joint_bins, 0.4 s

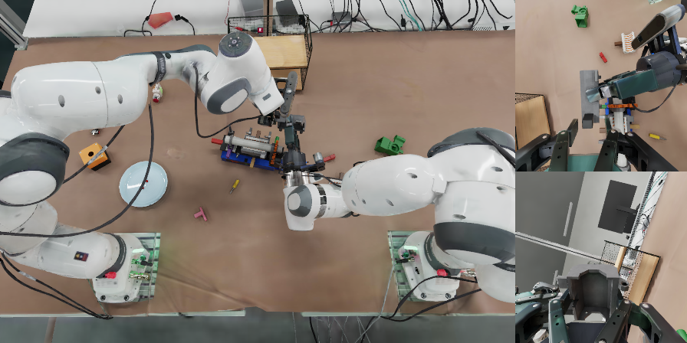R joints 77 28 -4 -131 -110 92 -125, 408 -63 220, 100 3 8, 9 -28 -96, 67. L joints -14 17 -39 -111 6 140 51, 413 -6 260, 9 -27 -96, -96 24 -16, 43. Camera -57 34 1055, 33 2 -94, -1 -100 -2

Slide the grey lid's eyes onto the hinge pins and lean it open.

128 128 128 128 128 128 128 82 129 128 127 128 128 128 128 133
